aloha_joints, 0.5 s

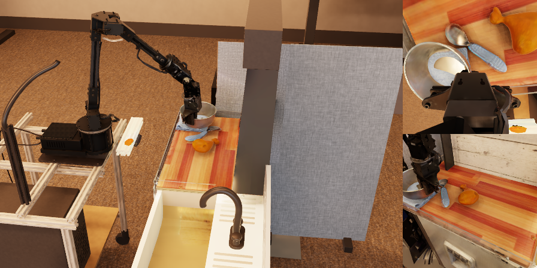R joints 23 10 34 13 41 28, 256 134 45, 6 18 -98, -27 -95 -19, 5. Camera 433 -1088 761, -10 84 -53, 99 12 0
[0.398, 0.168, 0.596, 0.222, 0.718, 0.497, 0.09]

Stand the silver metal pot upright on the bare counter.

[0.333, 0.095, 0.556, 0.198, 0.853, 0.480, 0.00]
